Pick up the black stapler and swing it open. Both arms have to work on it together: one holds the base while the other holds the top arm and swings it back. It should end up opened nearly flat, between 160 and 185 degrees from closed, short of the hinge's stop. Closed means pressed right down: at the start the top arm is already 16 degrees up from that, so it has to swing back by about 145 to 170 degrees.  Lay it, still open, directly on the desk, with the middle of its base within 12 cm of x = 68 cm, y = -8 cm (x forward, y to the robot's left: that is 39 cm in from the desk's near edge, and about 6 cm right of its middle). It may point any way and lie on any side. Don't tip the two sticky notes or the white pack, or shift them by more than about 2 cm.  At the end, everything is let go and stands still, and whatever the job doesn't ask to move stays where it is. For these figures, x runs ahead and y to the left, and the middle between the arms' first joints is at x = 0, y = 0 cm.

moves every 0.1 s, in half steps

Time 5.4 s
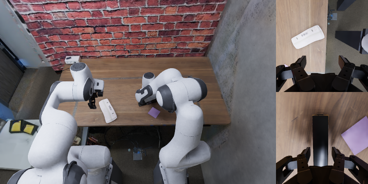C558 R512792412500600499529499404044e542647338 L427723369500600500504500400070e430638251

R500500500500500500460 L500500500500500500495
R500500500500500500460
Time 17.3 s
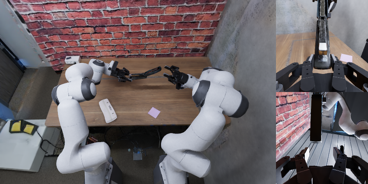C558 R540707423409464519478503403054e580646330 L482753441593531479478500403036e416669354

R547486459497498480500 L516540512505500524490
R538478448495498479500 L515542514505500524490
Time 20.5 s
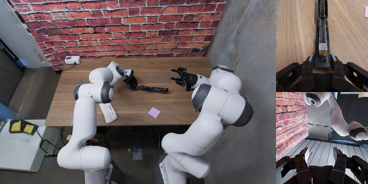C558 R548703413404478519479504402054e575639320 L493797450567573484477500403036e434685362

L501502501501500501518
L501502501500500500518
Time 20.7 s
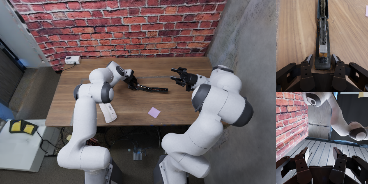C558 R548703413404478519479504402054e575639320 L493797450567573485477500403047e435685362

L499502499499500501511
hold
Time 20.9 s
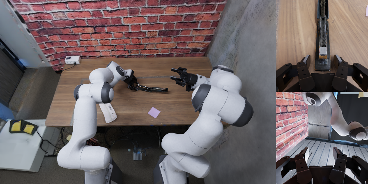C558 R548703413404478519479504402054e575639320 L493797450567573484477500403054e435685363

hold
hold
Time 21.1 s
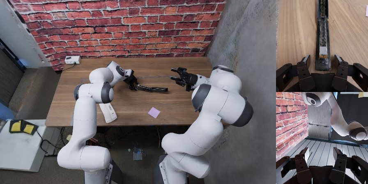C558 R548703413404478519479504402054e575639320 L493797450566573484477500403054e435685362

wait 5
L492482503
L482464505
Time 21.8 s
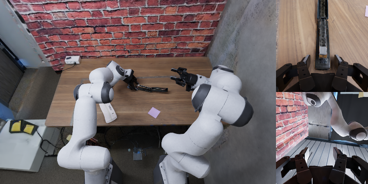C558 R548703413404478519479504402054e575639320 L492795451566573484477500403054e434683362

L468440508
L461430507
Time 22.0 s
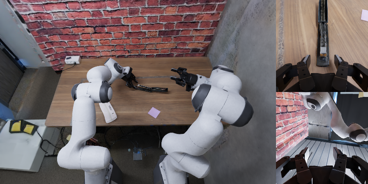C558 R548703413404478519479504402054e575639320 L488788452566573484477500403054e433680361

L459428505
L462430505
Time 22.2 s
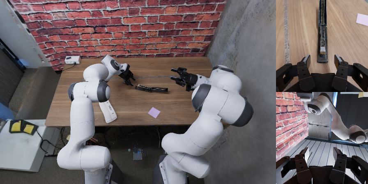C558 R548703413404478519479504402054e575639320 L484780452566573484477500403054e431676359

L480462503
L494492500
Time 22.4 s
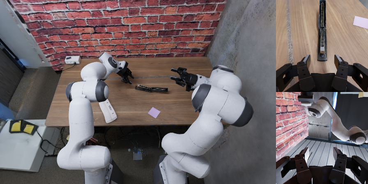C558 R548703413404478519479504402054e575639320 L482776453566573484477500403054e430673358

L504512498
L503506503
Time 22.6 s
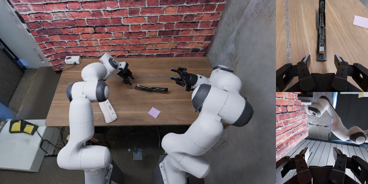C558 R548703413404478519479504402054e575639320 L482778452566573484477499403054e430674358

L502498504
hold
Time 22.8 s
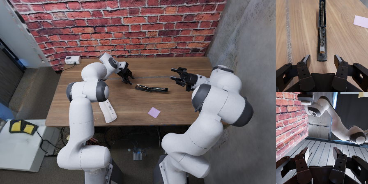C558 R548703413404478519479504402054e575639320 L482778453566573484477500403054e430674358

hold
hold
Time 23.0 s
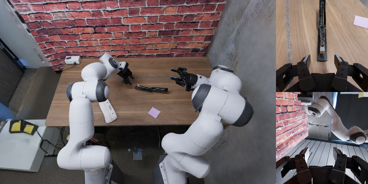C558 R548703413404478519479504402054e575639320 L482777453566573484477500403054e430674358

hold
hold
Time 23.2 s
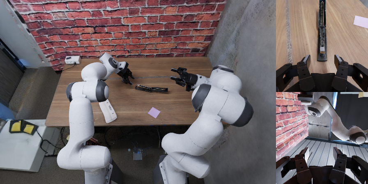C558 R548703413404478519479504402054e575639320 L482777453566573484477500403054e430674358

hold
hold
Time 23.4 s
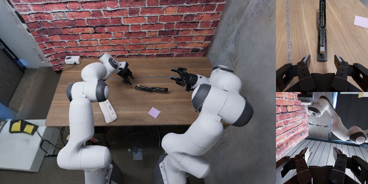C558 R548703413404478519479504402054e575639320 L482778453566573484477500403054e430674358

hold
hold
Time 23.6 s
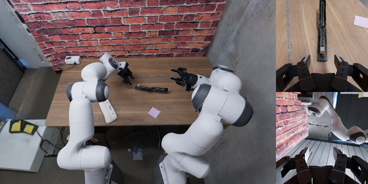C558 R548703413404478519479504402054e575639320 L482778453566573484477500403054e430674358

hold
hold
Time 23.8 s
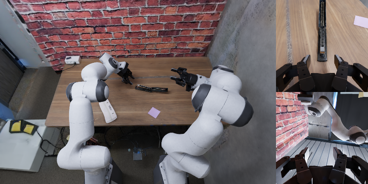C558 R548703413404478519479504402054e575639320 L482778453566573484477500403054e430674358

hold
hold
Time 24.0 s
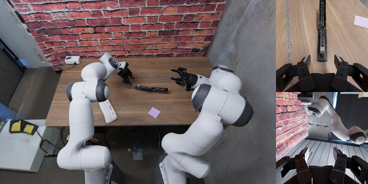C558 R548703413404478519479504402054e575639320 L482778453566573484477500403054e430674358

done
